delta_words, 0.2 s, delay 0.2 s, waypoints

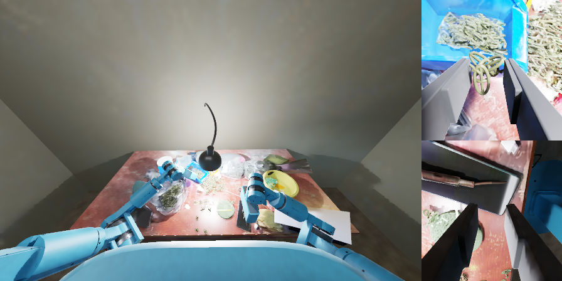R 182 696 318, 1 100 1, 1 1 -100, 24. L -141 690 583, 30 83 48, 85 0 -53, 28. Base. Camera 798, -1 55 83, 100 1 0

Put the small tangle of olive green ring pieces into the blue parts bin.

R right 0 tipaway 0 open 1 L left 30 down 11 away 86 close 7 B500500500
